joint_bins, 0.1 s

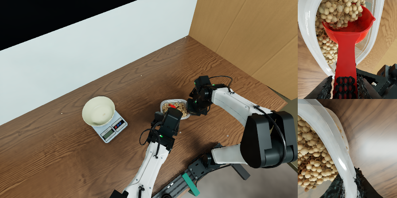R joints -23 88 50 -49 -10 20, 240 -328 71, 12 14 -98, -70 -69 -18, 11. L joints -62 114 77 -5 4 -107, 252 -229 122, 29 -67 -68, 58 -44 69, 21. Camera 138 9 771, 37 -25 -89, -55 -83 1

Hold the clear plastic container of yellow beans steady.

128 128 128 128 128 128 7 128 128 128 128 128 128 0
